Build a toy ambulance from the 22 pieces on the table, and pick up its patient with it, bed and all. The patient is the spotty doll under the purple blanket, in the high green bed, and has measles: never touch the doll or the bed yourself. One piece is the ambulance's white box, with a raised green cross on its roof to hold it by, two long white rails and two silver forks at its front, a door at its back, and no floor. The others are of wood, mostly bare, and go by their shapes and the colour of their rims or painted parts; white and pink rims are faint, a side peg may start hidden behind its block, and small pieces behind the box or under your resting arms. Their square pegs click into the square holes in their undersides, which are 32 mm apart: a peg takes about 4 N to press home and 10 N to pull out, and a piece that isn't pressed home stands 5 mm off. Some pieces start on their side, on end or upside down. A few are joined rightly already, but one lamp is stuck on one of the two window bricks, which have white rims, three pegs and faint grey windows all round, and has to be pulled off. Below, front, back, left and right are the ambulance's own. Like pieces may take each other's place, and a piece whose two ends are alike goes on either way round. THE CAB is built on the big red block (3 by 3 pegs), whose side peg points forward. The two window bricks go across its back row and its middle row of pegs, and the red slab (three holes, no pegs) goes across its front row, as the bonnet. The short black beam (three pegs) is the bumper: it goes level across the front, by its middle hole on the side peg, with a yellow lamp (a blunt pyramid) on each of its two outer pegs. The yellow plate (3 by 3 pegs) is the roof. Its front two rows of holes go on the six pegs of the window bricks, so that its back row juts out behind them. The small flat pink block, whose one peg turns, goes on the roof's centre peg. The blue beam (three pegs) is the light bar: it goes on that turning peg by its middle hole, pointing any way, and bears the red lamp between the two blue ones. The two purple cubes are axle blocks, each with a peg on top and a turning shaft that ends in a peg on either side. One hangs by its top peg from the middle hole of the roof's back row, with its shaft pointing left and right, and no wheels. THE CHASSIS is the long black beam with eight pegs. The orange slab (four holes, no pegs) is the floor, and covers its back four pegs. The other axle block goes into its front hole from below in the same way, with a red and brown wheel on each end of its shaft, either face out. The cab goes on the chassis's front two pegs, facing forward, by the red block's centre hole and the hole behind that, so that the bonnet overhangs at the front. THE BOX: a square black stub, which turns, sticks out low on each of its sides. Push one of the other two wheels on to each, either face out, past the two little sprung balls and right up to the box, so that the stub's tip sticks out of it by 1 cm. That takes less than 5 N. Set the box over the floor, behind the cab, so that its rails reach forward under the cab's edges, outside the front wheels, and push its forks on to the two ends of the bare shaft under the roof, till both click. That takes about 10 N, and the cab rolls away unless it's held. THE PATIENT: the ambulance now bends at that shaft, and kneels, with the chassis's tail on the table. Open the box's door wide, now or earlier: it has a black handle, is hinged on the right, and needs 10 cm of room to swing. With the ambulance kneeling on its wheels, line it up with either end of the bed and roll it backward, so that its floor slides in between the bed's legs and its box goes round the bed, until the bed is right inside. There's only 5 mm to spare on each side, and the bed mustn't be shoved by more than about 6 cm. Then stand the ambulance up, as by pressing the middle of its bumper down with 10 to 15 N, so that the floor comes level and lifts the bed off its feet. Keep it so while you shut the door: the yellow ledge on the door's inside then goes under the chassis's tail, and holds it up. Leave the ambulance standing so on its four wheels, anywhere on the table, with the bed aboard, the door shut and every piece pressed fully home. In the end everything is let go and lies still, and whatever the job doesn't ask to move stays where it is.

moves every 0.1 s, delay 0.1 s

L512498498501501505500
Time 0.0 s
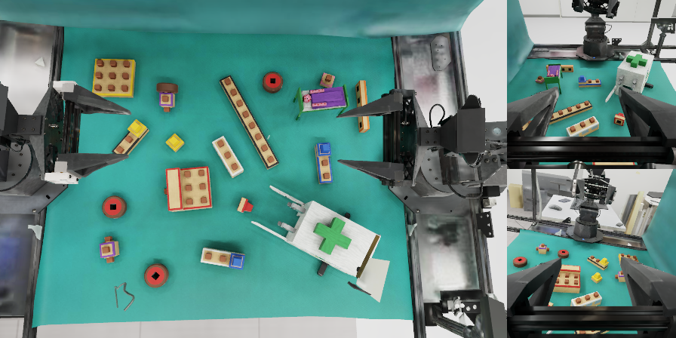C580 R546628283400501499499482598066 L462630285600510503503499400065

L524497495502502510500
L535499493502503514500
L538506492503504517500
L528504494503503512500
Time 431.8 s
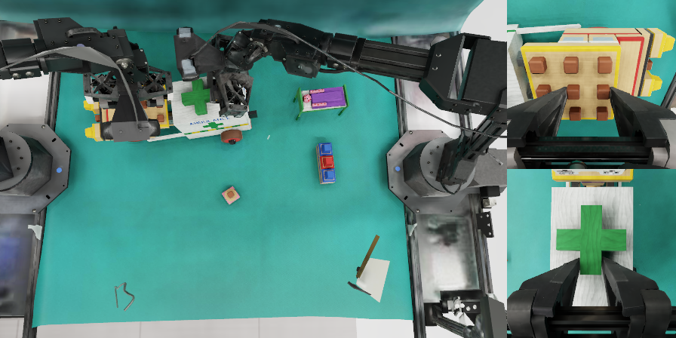C580 R491670317457590493485501599022 L452670312482598497403482486045

R505499500 L503501500
R509497499 L503501500
R505499500500501500517 L503501500
R500500499500500500517 L503501500
R500499501500500500514 L504501500
L503500500
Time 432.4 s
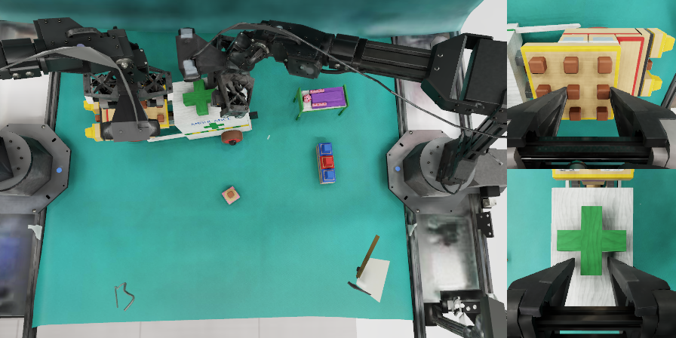C580 R491670317456590493486500599037 L452670312482598497403482486045

R506495500 L503501500
R511491501 L503501500
R512478502 L503500500
R512470504501500501500 L504500500
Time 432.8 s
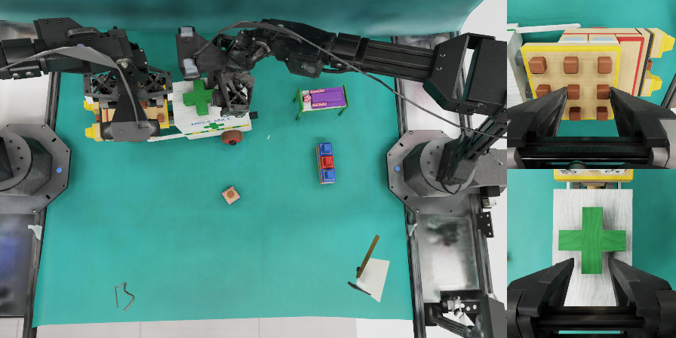C580 R492667316456590493485501599037 L452670312482598497403482486045

R521476507501501500500 L503501500
R528484509500501499500 L503501500
R539496510501501500500 L503500500
R545505511502501500500 L503500500
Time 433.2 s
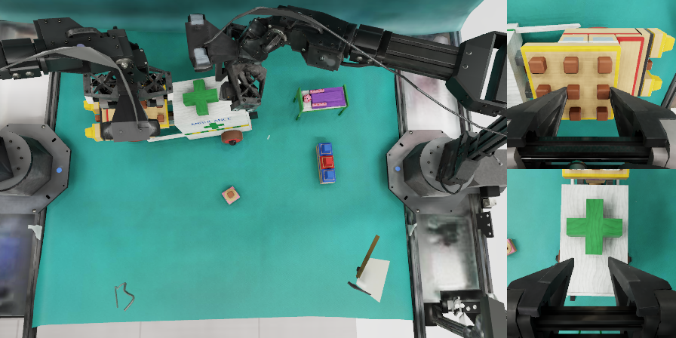C580 R498660317455589493484499599037 L452670312482598497403482486045

R537507509 L503501500
R537513507501502500463 L503501500
R540520506501502500463 L504500500
R539520505501502500477 L503501500
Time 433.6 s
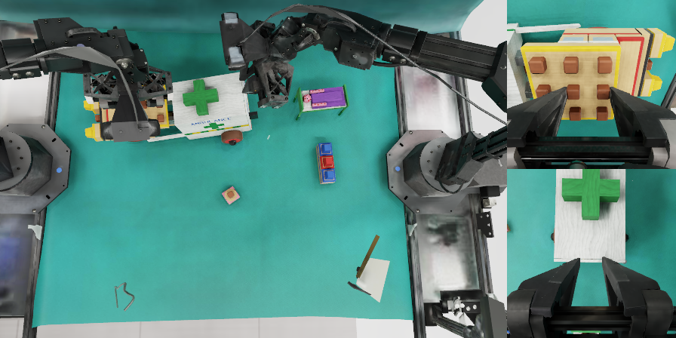C580 R511663319453588496484496599004 L452670312482598497403482486045

R533529505499502497500 L503501500
R525536503498502494500 L503501500
R521541501497501492500 L503501500
R517534500497501493500 L504501500
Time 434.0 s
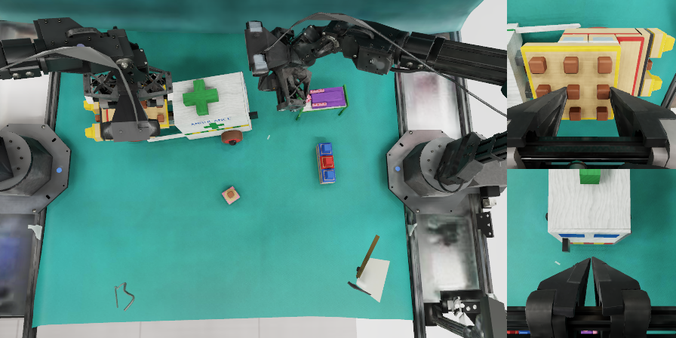C580 R518670321454589497485496599000 L452670312482598497403482486045

R512532500497501494500 L504500500
R509531499497501494500 L503501501
R507531499497501494500 L503501500
R507528498497500494500 L503501500
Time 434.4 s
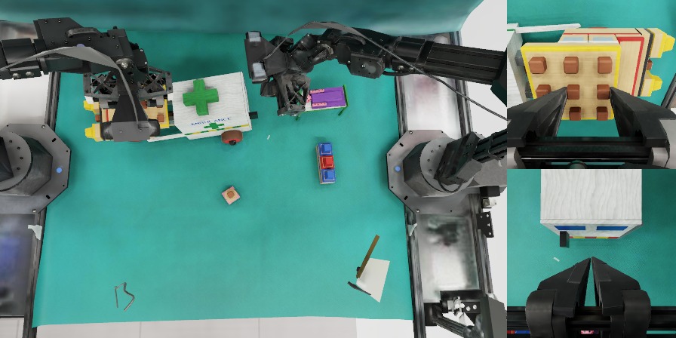C580 R519676321457590496486497599000 L452670312482598497403482486045

R507525497497500494500 L503501500
R508523497497500495500 L503500500
R505517497498500496500 L503501500
R502513499 L503501500
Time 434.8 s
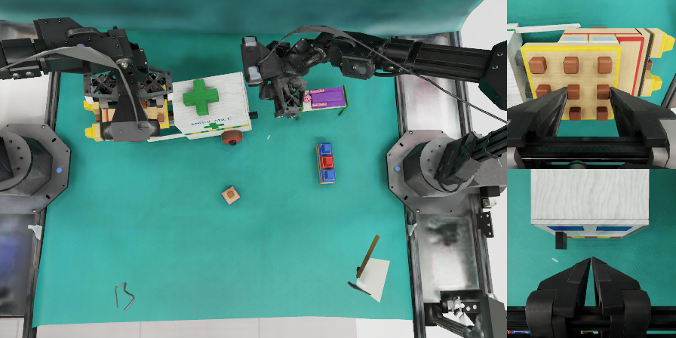C580 R518680321459591495486499599000 L452670312482598497403482486045

R500511499499500498500 L503501501
R498509499 L503501500
R499507500 L503501500
R500507499 L503501500
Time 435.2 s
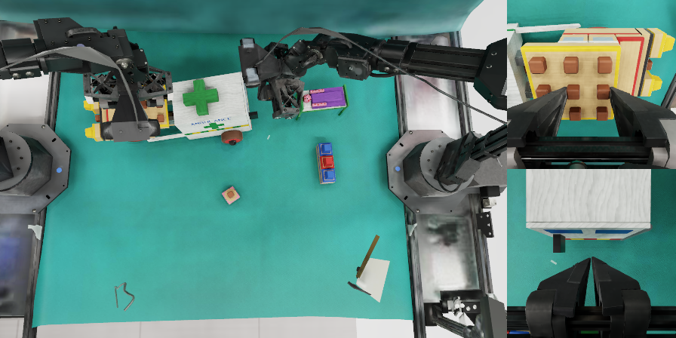C580 R517681321459591495486499599000 L452670312482598497403482486045

R502507499 L503501500
R502506499 L503500500
R502506498 L503501500
R503507498 L503501500
R503506498 L503500500
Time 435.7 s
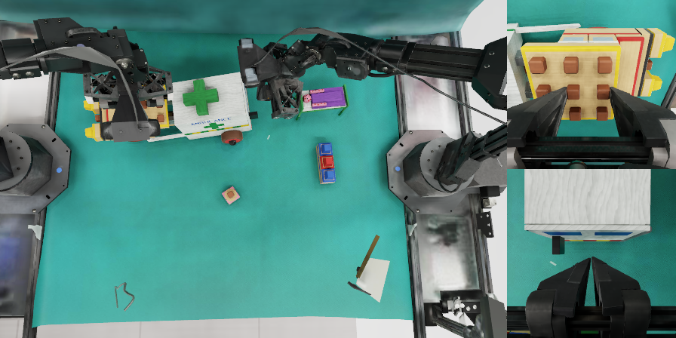C580 R517682321459591495486499599000 L452670312482598497403482486045

R502504499 L503501500
R502503499 L503501500
R502502499 L503501500
R502502499 L503500500
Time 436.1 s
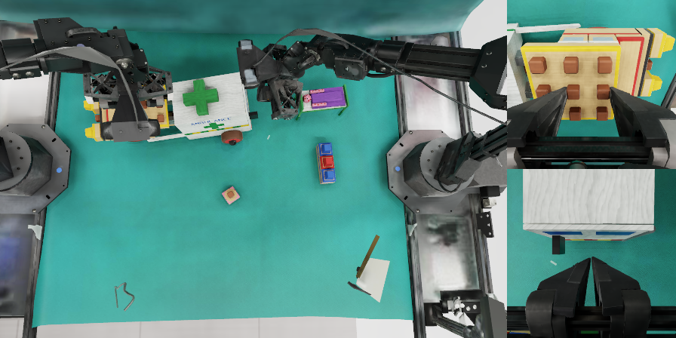C580 R518683320461592494486500599000 L452670312482598497403482486045

L503500500
L504501500
L503500500
L503501500
L503501500
L503501500
L503501500
L504501501
L503501500
R497501500501500501500 L503501500
R494501500502500501500 L503500500
R492502499503500502500 L503501500
R491502500503500502500 L504501500
R491502500503500502500 L503501500
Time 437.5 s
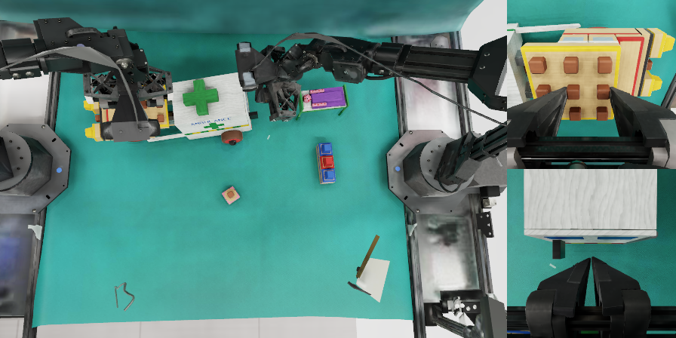C580 R516683320459591497486497599000 L452670312482598497403482486045

R491501500 L503501500
R490500499 L503501500
R489499500 L503500500
R487496501 L503501500
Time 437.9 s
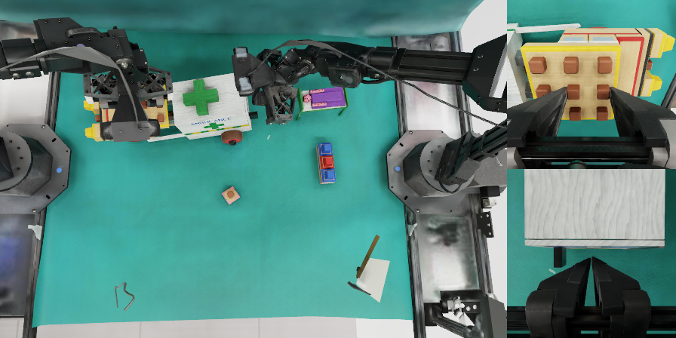C580 R514685319459591497486496599000 L452670312482598497403482486045

R486495501 L503501500
R486495502 L503501500
R485495501 L503500500
R486495501 L503501500
